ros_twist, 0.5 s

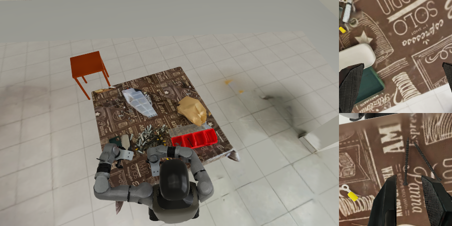R 181 97 54, -18 -3 -98, -13 99 -1, 24. L 213 278 128, -3 -17 -98, -99 17 0, 81. Camera -95 29 1126, 53 -3 -85, -6 -100 0

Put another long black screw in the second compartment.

right_twist: {linear: {x: -0.006, y: -0.001, z: -0.054}, angular: {x: 0.00, y: 0.00, z: 0.00}}
right_gripper: {position: 0.023}
left_twist: {linear: {x: 0.000, y: 0.000, z: 0.000}, angular: {x: 0.00, y: 0.00, z: 0.00}}
left_gripper: {position: 0.082}
